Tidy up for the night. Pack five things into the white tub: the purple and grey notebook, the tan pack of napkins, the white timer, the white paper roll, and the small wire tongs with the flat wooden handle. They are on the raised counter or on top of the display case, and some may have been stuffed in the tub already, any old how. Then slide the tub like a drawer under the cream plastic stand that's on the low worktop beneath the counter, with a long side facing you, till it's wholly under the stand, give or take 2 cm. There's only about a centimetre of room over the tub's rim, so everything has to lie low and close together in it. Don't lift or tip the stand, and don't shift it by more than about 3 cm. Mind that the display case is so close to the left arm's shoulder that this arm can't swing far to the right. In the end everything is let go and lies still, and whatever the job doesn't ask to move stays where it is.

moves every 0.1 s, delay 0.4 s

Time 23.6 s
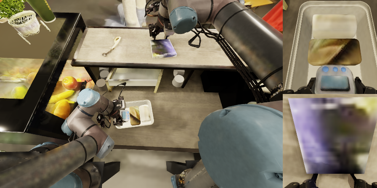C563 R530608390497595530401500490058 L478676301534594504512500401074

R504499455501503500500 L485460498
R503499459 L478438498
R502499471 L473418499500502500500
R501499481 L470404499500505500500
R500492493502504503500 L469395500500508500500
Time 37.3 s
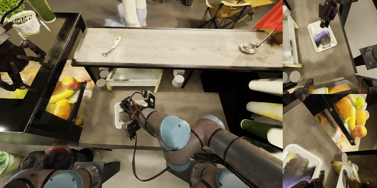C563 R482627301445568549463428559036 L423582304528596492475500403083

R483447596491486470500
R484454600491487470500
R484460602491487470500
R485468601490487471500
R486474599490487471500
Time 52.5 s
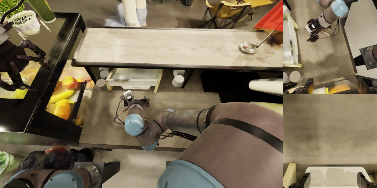C563 R499667330502567574400500502087 L423582304528596492475500403083

R502496494
R501498496
R500499498
hold
hold
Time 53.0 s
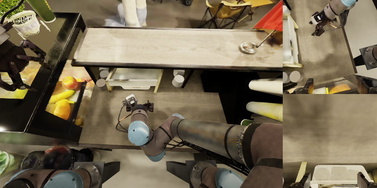C563 R503661320502568573400500502087 L423582304528596492475500403083

hold
hold
hold
hold
hold
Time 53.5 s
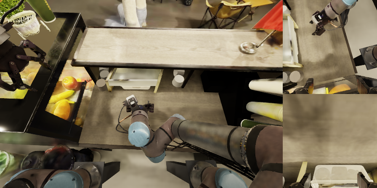C563 R503660320502568573400500502087 L423582304528596492475500403083

hold
hold
hold
hold
hold
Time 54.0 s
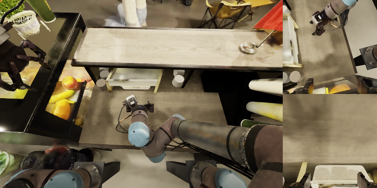C563 R503661320502568573400500502087 L423582304528596492475500403083

hold
hold
hold
hold
hold
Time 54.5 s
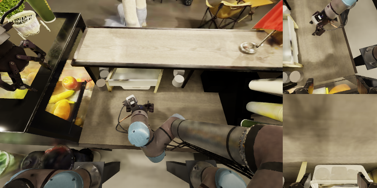C563 R503661320502568573400500502087 L423582304528596492475500403083

done
